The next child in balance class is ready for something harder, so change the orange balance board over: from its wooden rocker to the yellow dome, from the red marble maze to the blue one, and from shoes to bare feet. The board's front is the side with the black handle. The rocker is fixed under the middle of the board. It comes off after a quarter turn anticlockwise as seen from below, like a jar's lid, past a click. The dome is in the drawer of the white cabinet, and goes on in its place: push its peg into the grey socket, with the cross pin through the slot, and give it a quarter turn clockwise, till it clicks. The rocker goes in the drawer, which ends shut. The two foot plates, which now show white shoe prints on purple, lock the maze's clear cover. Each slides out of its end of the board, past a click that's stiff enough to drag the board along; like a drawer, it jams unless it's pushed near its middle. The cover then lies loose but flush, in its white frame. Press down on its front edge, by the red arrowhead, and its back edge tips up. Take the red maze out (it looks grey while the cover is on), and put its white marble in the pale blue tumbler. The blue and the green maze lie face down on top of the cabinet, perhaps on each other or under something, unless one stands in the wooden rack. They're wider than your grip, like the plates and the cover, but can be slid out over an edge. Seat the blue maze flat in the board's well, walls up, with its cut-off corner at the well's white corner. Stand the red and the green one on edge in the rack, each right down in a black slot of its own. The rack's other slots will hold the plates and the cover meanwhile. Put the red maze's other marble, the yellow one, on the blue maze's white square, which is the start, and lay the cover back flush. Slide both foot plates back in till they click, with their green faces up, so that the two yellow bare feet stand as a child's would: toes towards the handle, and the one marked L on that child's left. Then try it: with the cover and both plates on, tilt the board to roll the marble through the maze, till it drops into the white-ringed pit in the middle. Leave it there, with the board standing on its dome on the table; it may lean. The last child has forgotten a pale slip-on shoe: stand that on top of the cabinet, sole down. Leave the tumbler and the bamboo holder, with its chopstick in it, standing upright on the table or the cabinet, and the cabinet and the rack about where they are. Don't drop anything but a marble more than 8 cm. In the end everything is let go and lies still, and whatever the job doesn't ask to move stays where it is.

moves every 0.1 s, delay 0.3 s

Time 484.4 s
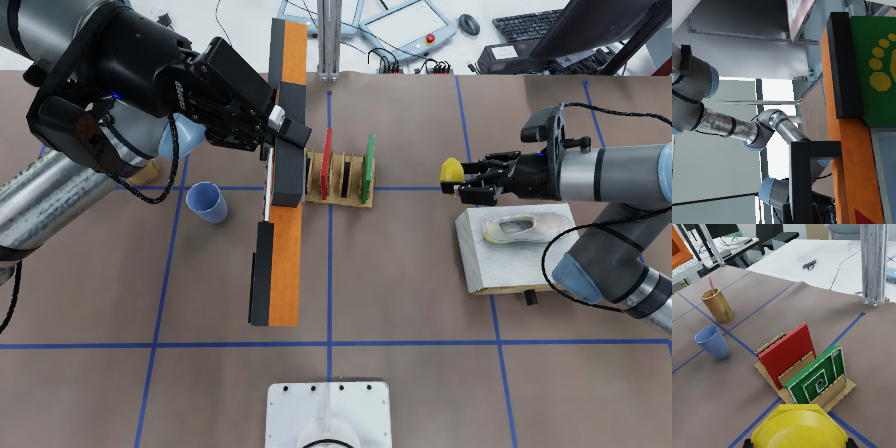C569 R555639327431565532561530573068 L494568297591530470472595509016

R439443469527478530490
R448445467526479530490
R457448465524481530490
R466451465522483529490
R473455466520485527490
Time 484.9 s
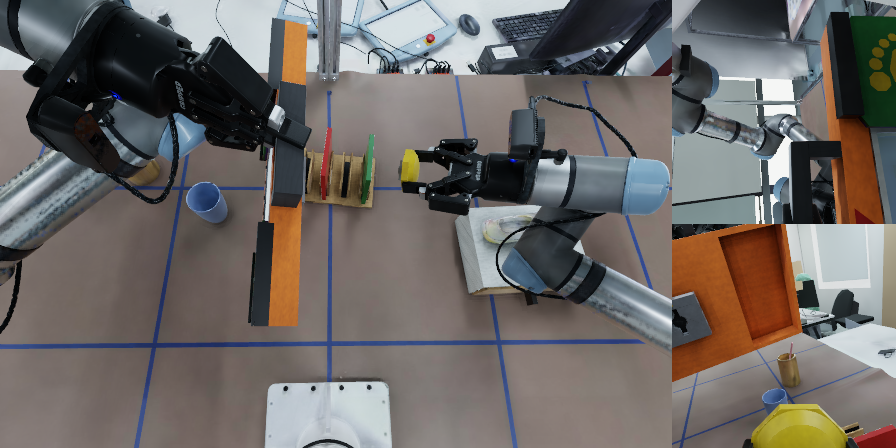C569 R531622321407530523530519594068 L494568297591530470472595509016

R480460468518487525490
R485465470516489523490
R490471474513491520490
R493476478511492517490
R496482483508494514490
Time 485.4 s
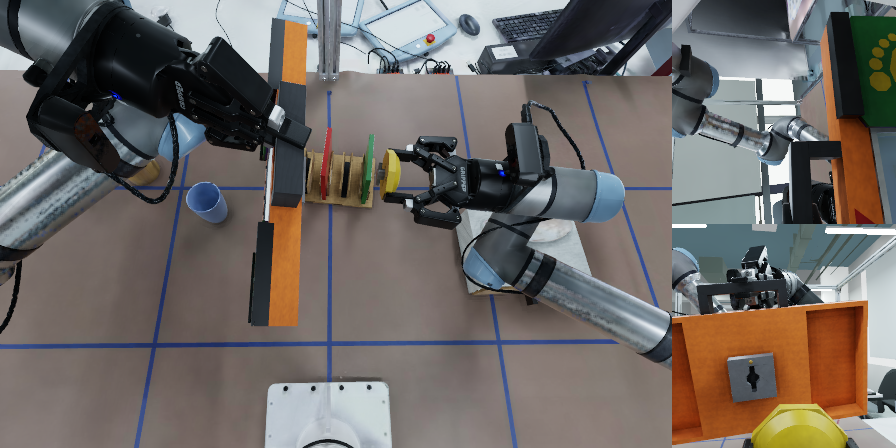C569 R518606309400494507507500600068 L494568297591530470472595509016

R497487488506496510490
R499492492504498506490
R499496496502499504490
R500498498
hold
